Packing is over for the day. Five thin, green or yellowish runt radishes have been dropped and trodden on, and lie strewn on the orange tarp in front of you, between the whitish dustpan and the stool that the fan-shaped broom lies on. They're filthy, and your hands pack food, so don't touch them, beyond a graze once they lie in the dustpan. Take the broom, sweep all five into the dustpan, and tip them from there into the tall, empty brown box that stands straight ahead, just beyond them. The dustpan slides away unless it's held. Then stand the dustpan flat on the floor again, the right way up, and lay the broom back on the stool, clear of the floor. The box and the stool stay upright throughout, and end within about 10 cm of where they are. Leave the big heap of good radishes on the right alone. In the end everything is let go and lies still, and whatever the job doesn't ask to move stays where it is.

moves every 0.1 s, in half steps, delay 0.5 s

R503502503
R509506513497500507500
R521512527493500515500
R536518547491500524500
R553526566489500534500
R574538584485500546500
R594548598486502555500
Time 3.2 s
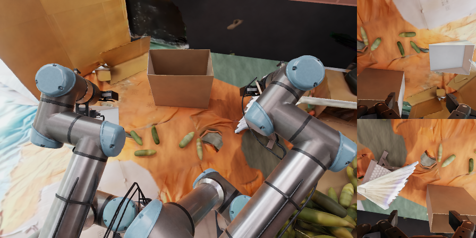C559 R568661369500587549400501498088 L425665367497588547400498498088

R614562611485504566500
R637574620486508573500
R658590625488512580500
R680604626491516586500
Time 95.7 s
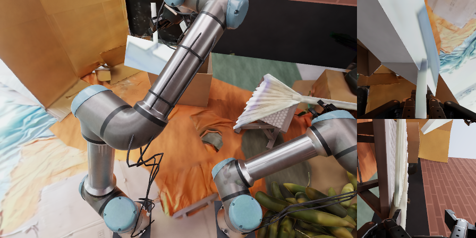C559 R669735408442490581502401490077 L470639430435572523437465431019

L499504502
L500506500
L500506500
L500506500
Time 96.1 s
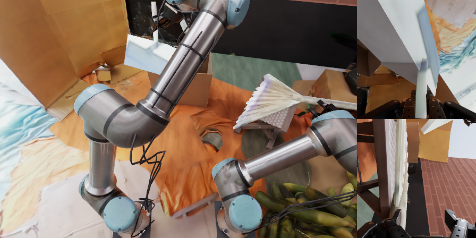C559 R669735408442490581502401490077 L471639431435572522437464431019

L500504500
hold
hold
hold
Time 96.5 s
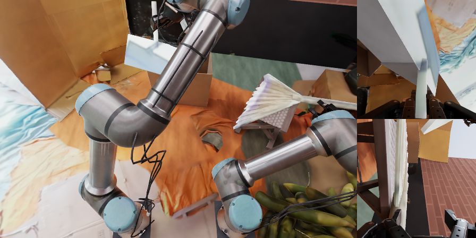C559 R669735408442490581502401490077 L471639431435572522437464432019

hold
hold
L496498500
L486498502501498498490
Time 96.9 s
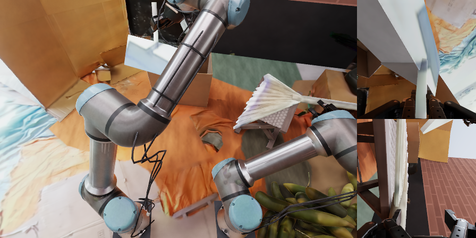C559 R669735408442490581502401490077 L471639431434572521437463432019

L470498504504498495490
L447500505508496493490
L423498504510496487490
L400500503514494484490
L377502499517492482490
L357506494522492481490
L338508483524492480490
L324512472529490480490
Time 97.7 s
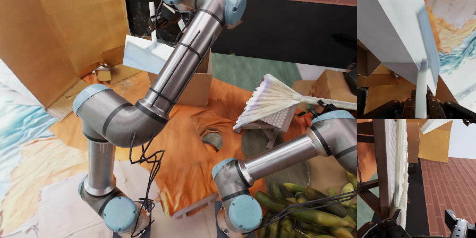C559 R669735408442490581502401490077 L468640432435573521437465431019

L311518457531490479490
L302522442535490481490
L296528427536490484490
L295534410539490487490
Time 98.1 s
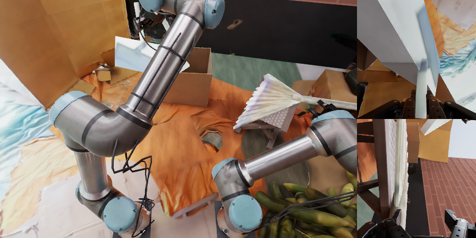C559 R669735408442490581502401490077 L454640432440576524437474427019

L298540394540490490490
L303544382541490492490
L313548370540488494490
L326552361538488498490
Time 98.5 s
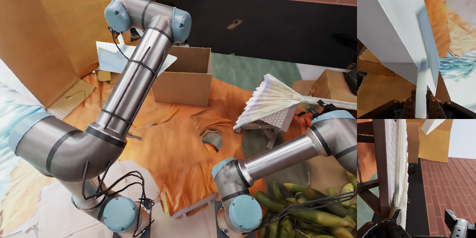C559 R669735408442490581502401490077 L432642428445577532439489422019

L341554357538488500490
L358554358535490501490
L375552364531490503490
L393548374529492504490
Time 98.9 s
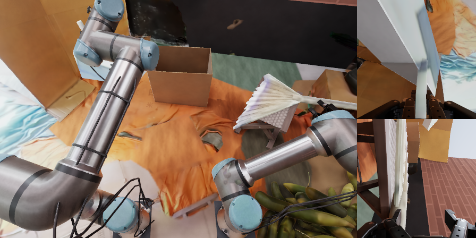C559 R669735408442490581502401490077 L408647417447574542442504419019

L413542388524492505490
L432536407520494505490
L452526432514496502490
L472518456510498502490
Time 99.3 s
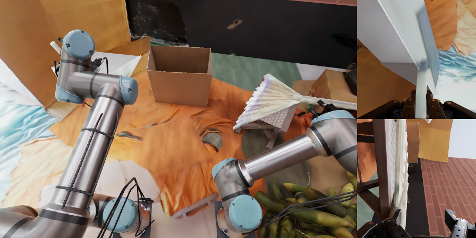C559 R669735408442490581502401490077 L388653401446567550446518418019

L483510475506498501490
L493504486
L497502492
L500500496
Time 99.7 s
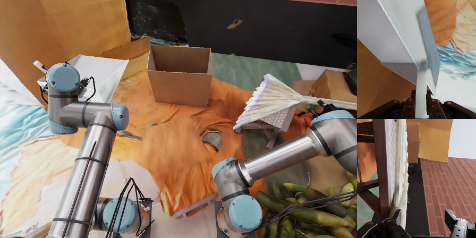C559 R669735408442490581502401490077 L377658387443561555448525418019

hold
L498504504
L501518518
L502542538
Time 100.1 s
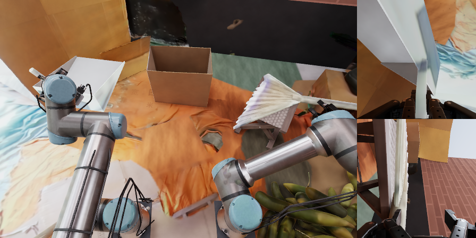C559 R669735408442490581502401490077 L374660383442559556449527418019

L503574561500498500490
L505606581
L506640597500494500490
L507672604498494499490
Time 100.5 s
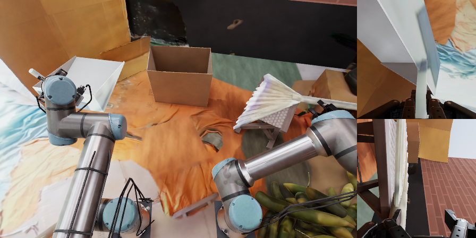C559 R669735408442490581502401490077 L374660383442559556449528418019

L507700604498492499490
L508726594498492499490
L506744578498492499490
L506692553500494500490
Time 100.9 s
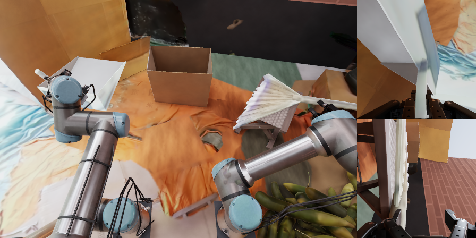C559 R669735408442490581502401490077 L374667389442559556450528418019

L504700535500494500490
L503706517500494500490
L501724498499492502490
L501732478499492502490
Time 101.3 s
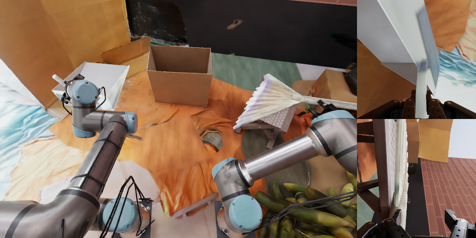C559 R669735408442490581502401490077 L375690401440559554452528417019

L498728457499492502490
L497712439500492500490
L494692427500494500490
L495666421500494500490
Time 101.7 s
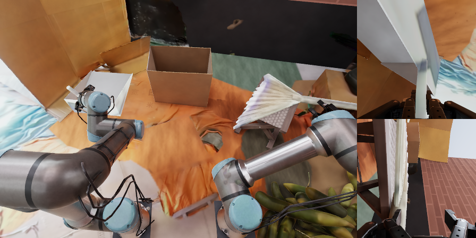C559 R669735408442490581502401490077 L375715407439559552455528415019

L493640420
L494612427500494500490
L493586438
L495560454
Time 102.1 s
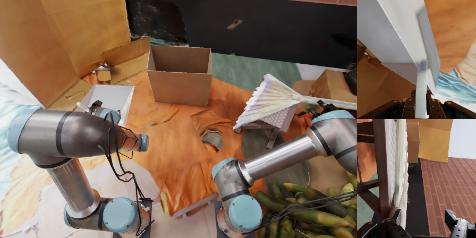C559 R669735408442490581502401490077 L375742403436559550458528414019

L496538470
L499522482
L500514491
L500508496
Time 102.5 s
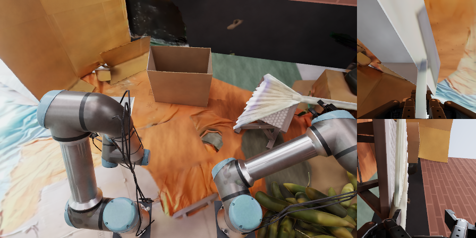C559 R669735408442490581502401490077 L374760394435559549460528413019

L501506498
L501504498
hold
hold
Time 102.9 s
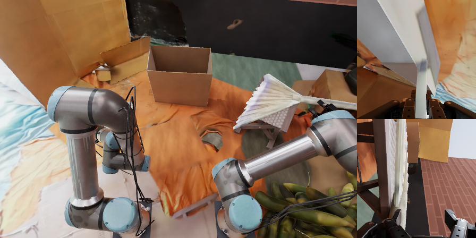C559 R669735408442490581502401490077 L373765389435558548461528412019

hold
hold
hold
hold
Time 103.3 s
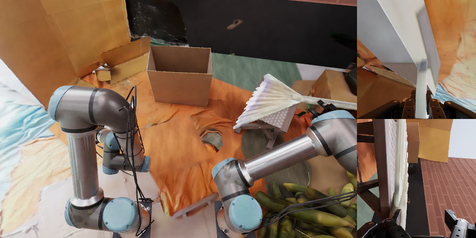C559 R669735408442490581502401490077 L373766389435559548461528412019

L499504502
L499510502
L499520502
L499528502
L500530500
L500528500
L500522500
L500518500
L499512502
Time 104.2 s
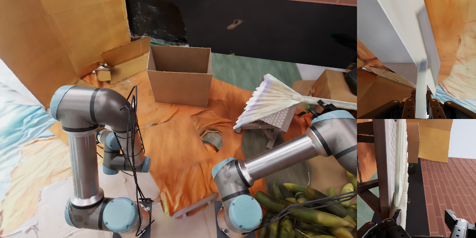C559 R669735408442490581502401490077 L374767389435559548461528412019

L499508502
L499504502500500500540
L500502500500500500540
L500500500500500500540
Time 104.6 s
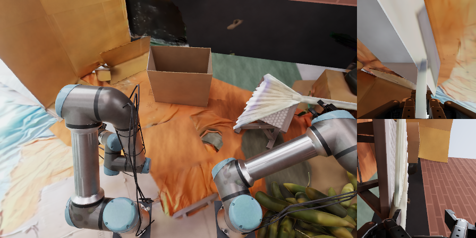C559 R669735408442490581502401490077 L374771389435559548461528412019

L500500500500500500540
L500500500500500500539
L500500500500500500525
L500500500500500500510
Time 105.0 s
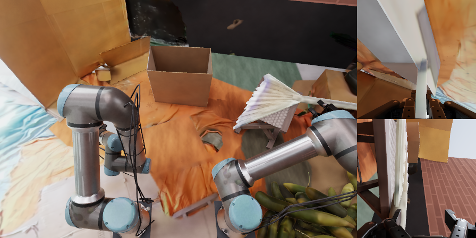C559 R669735408442490581502401490077 L374772389435559548461528412019

L500500500500500500507
hold
hold
hold
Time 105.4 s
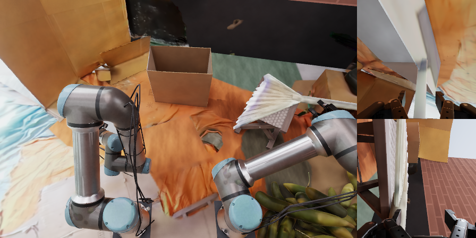C559 R669735408442490581502401490077 L374772389435559548461528412058

hold
hold
hold
hold
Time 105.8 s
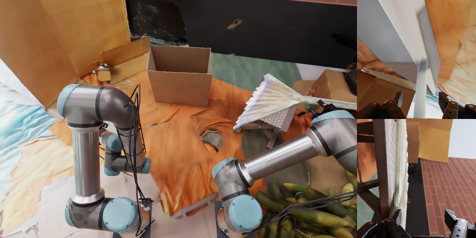C559 R669735408442490581502401490077 L374772389435559548461528412066

hold
L505498498
L510498493
L518494489
L526490486
L532488484
L535486481
L538486480
L538486480
L538482480
L537480482
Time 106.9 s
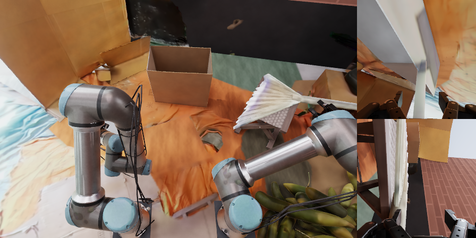C559 R669735408442490581502401490077 L375771388435559548461528412066

L532472484
L529466485
L526462487
L523458488
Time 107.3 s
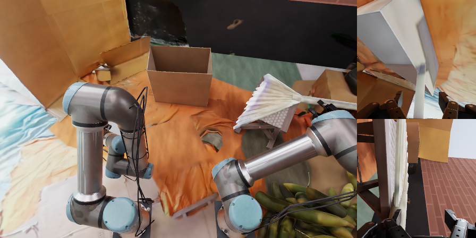C559 R669735408442490581502401490077 L380770386435559548461528412066

L521458488
L520456489
L520456489
L520456489
